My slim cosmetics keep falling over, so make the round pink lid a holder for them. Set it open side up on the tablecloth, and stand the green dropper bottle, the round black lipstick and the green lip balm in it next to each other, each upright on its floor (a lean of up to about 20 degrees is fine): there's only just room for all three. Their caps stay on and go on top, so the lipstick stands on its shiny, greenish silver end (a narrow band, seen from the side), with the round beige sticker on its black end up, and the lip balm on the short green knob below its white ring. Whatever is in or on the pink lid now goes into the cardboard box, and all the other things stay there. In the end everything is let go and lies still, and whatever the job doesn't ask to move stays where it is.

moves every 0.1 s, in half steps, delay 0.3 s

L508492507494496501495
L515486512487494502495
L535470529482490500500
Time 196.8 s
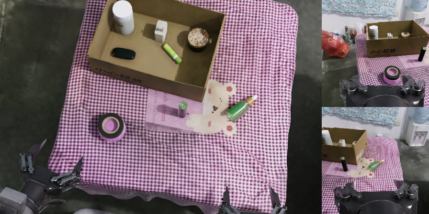C572 R547754290501556583600502497088e549681142 L450755310529556577593502463089e394681175

L544468538476486501500e538576557
L559466551473482500500e422580683
L566476556468482503500
L561514545458484510500e403554820
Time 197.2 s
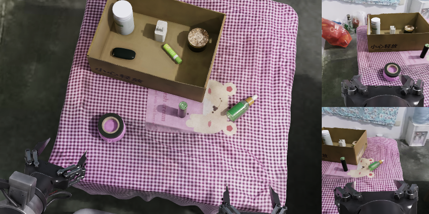C572 R547754290501556583600502497088e549681142 L453755312522568570595500469084e396688181

L556540539447482515500e483560795
L540570536442480518500e542558748
L534582537444478517500e582552698
L530578537453480513500e586536645
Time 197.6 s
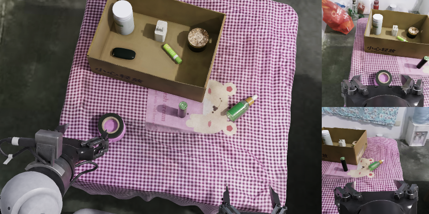C572 R547754290501556583600502497088e549681142 L463752320516579560598492483084e388700213

L524564535468484507500
L511550517478488505500
L503534514485492505500
L497518508493496504500e489478550
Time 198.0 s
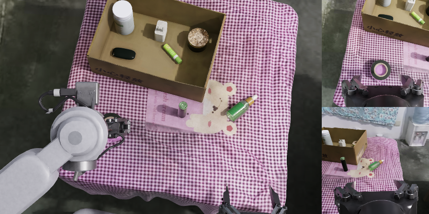C572 R547754290501556583600502497088e549681142 L470767325503595530600497500084e398708247

L495506507
hold
hold
hold
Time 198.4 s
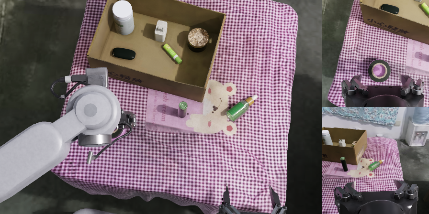C572 R547754290501556583600502497088e549681142 L471773327500598521600499505084e399705260

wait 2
L499508503
L500516504
L496530506e484482526
L499538507e481476534
L491540509
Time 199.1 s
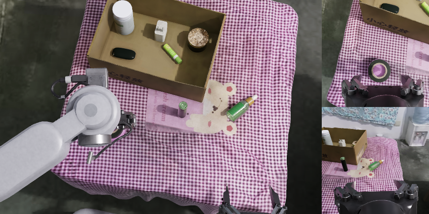C572 R547754290501556583600502497088e549681142 L471774327500598520600499505084e398704261

L496538506
L497530504e493484526
L501520502e488478535
L494508505
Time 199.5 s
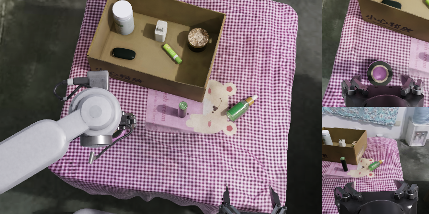C572 R547754290501556583600502497088e549681142 L471781329500598521600499505084e396701265

L497502504
L500500500
hold
hold
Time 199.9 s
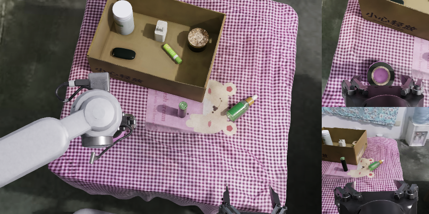C572 R547754290501556583600502497088e549681142 L471785330500598520600499505084e395699269

hold
L502500499500500500467
L502500499500500500467
L502500499500500500477
L502500499500500500489
L502500499500500500489
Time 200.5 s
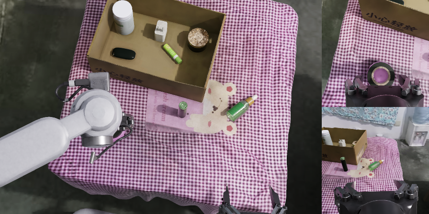C572 R547754290501556583600502497088e549681142 L471785330500598521600499505069e395699269

L502500499500500500489
L500490500
L500480500
L503462505
L504448512e483468538
L513428525502504499490e486458556
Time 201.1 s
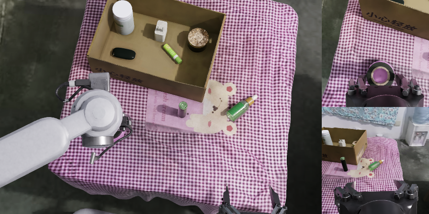C572 R547754290501556583600502497088e549681142 L471784329500598520600499505063e395698270

L514414538504508503490
L531408554504508500490
L542410566504510498490e525458572
L551424584501510497490e539450586
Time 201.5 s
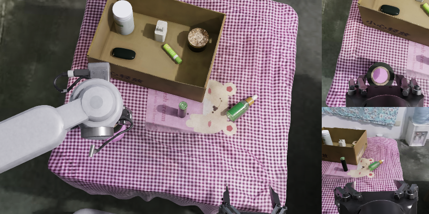C572 R547754290501556583600502497088e549681142 L472773331499598520600500504063e394693277

L549440598503510501490
L557466605503510501490
L563482607500510500490e576454571
L555508600500508500490e571452565
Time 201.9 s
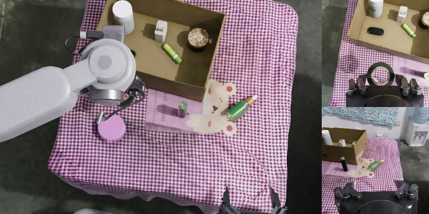C572 R547754290501556583600502497088e549681142 L480758342502598520600499498063e398687288

L544524597502508504490
L527558567500508504490
L520578548501508502490e550484520
L503602523499508503490e533490512
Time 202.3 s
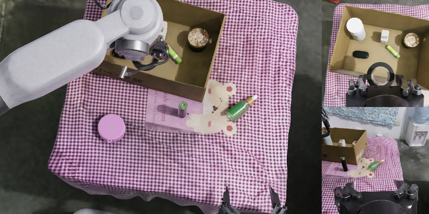C572 R547754290501556583600502497088e549681142 L494755364504598520599498489063e414679302

L491608513500508504490
L489600501499506503490
L489588496499504503490
L492562497e523494506
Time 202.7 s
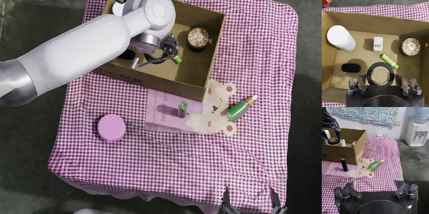C572 R547754290501556583600502497088e549681142 L499772373506598521598498482063e425677306

L494544496e519484511
L492522506
L496514504
L499506503
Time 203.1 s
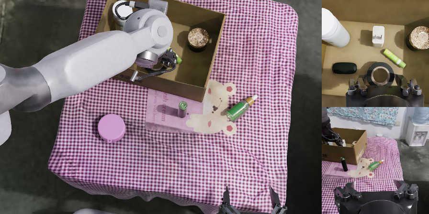C572 R547754290501556583600502497088e549681142 L499788372506598520598499480063e430679305

Le501490506
Le501490506
hold
hold
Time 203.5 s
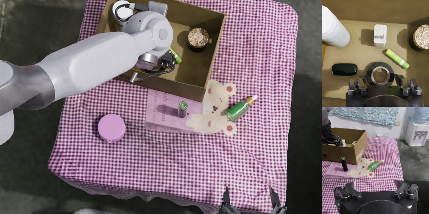C572 R547754290501556583600502497088e549681142 L498790372505598520598500480063e432678306

hold
L500498500500500500515
L500498500500500500515
L498498501500502500512
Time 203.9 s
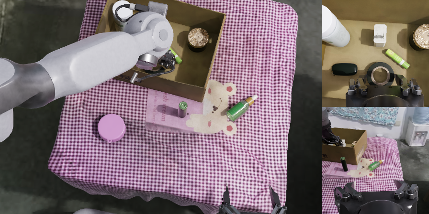C572 R547754290501556583600502497088e549681142 L498790372505598520598500479063e432677307

L498500501
hold
hold
hold
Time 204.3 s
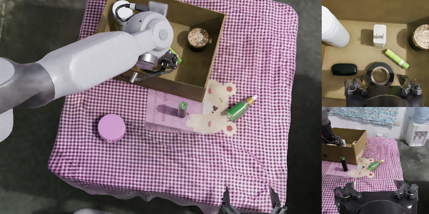C572 R547754290501556583600502497088e549681142 L498790372505598520598499479076e432677307

L498492501
L498484501
L502470499
L504460500e484468517
L505444502e478458522
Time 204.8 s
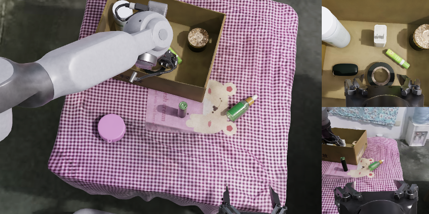C572 R547754290501556583600502497088e549681142 L497789373504598520598500478076e431676307

L500434504
L503420501
L505410497
L500406487e454448516
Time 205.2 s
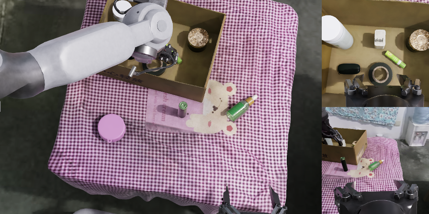C572 R547754290501556583600502497088e549681142 L497781372504598520598500479076e427671310

L491412473503500496500e444446513
L472432449
L463452427
L453478403502502499500
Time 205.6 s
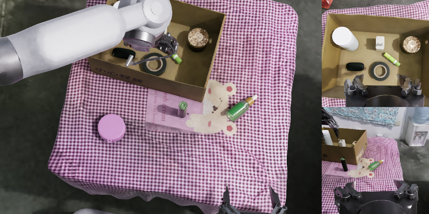C572 R547754290501556583600502497088e549681142 L496763371505598520598500480076e419663312

L447494390
L444522385502504499500
L449536394
L455562402
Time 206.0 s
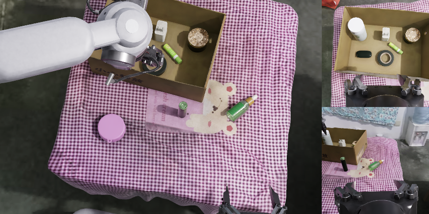C572 R547754290501556583600502497088e549681142 L487755357505597523598500480076e403658309

L459578413
L463586427500500500500
L468584440
L478566455
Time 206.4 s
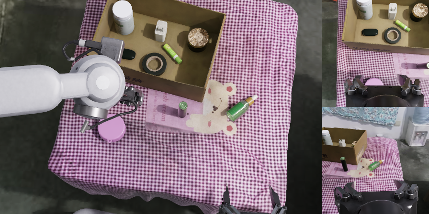C572 R547754290501556583600502497088e549681142 L477763338506597525598499479076e391661302

L482548469e491528478
L490524485e494520483
L496510491
hold
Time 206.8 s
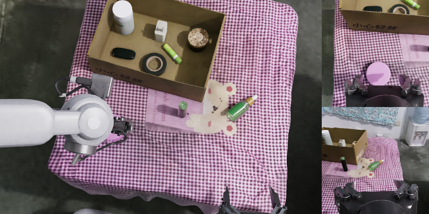C572 R547754290501556583600502497088e549681142 L472778328506597525598499479076e387666297

hold
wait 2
L499512503500500500511
L499524507500500500511
L502540508500500500508
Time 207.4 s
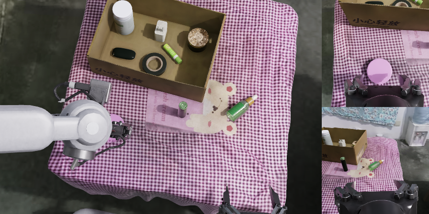C572 R547754290501556583600502497088e549681142 L471780327506597525598499479076e387669295

L503552510
L501544506
L498532505
L501516502
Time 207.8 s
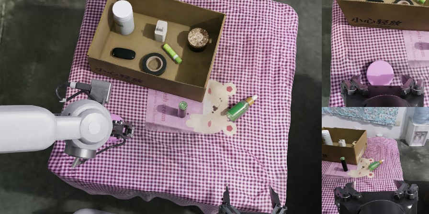C572 R547754290501556583600502497088e549681142 L471785329506597525598499479087e388671295

L502506499
L504500498
L504500498
hold
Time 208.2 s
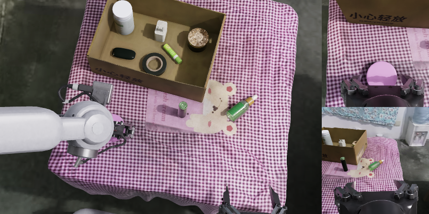C572 R547754290501556583600502497088e549681142 L471791330506597525598499479087e391673295

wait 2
L502500499500502500468
L502500499500502500468
L502500499500500500477
L501498502500500500487
L501498502500500500487
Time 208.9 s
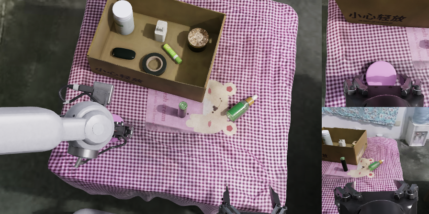C572 R547754290501556583600502497088e549681142 L471791330506597525598499479073e391673295

L501500502500500500487
L503488501
L504478500501500497490
L513462496496502484490
Re519498502 L519452493494502474490
R491498504504494507500e533496504 L527440491492500462490
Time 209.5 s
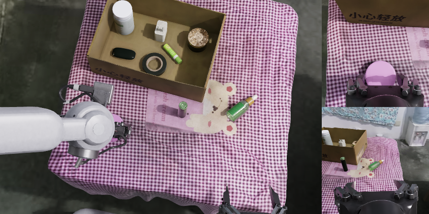C572 R547754290501556583600502497088e549681142 L471790329506597525598499479068e390672295

R481496512507486514500 L541436484488502450490
R471496519513476525500 L541436479486502440490
R462496523517470534500 L544440476483502435490e438484439
R460498527518464540500 L539442476481502436490e455498446
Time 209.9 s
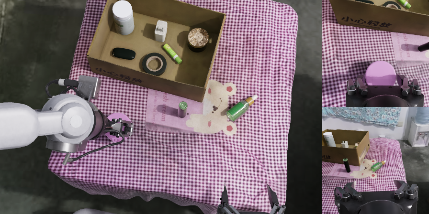C572 R545754290496554584600507501088e553680143 L477780327529594520594475478068e380667290

R452498529521460546500 L538446481484500437490
R454498532522458547500 L538446483484500437490
R451504531522458547500 L538450477482502437490
R453502535522460547500 L539452480483502435490
